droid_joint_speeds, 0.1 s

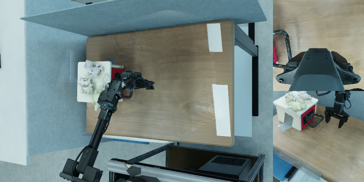R joints -5 26 0 2 64 -5, 370 -26 76, -2 0 -100, 1 -100 0, 48. Camera 380 -479 913, -3 50 -87, 5 -86 -50

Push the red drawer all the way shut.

[-0.02, -0.06, -0.06, 0.00, 0.06, -0.03, 0.07]
